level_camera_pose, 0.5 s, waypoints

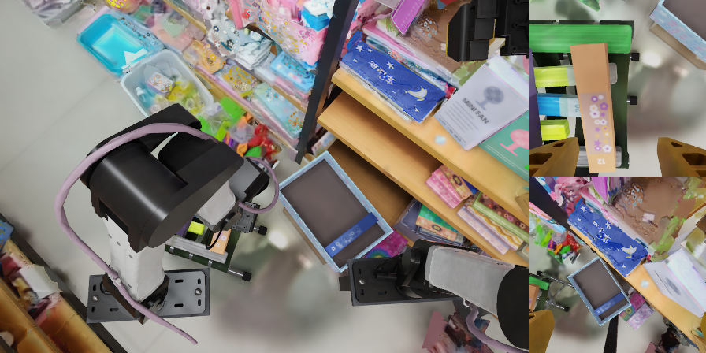R 289 396 293, -1 89 45, 100 -1 4, 94. L -67 824 165, 5 98 18, 95 0 -30, 51. Camera 704, 0 96 28, 100 0 0
R572599323499589545600499504094 L483706291505598518595500470051

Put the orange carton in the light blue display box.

L477709291505598520596501473051
